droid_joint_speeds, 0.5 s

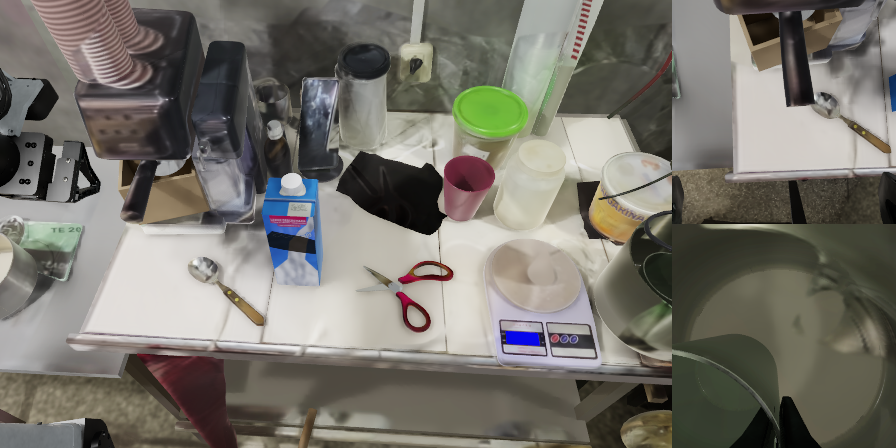R joints -26 95 68 -54 -16 -33, 313 -461 100, 26 18 -95, 16 -98 -14, 5. L joints 12 76 98 -83 6 12, 274 401 317, 49 -1 -87, -3 -100 0, 98. Camera -86 16 721, 61 7 -79, 7 -100 -4

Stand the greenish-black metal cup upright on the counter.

[-0.03, -0.03, 0.71, -0.66, -0.04, -0.04, 1.00, 0.00, 0.00, 0.00, 0.00, 0.00, 0.00, 0.00]
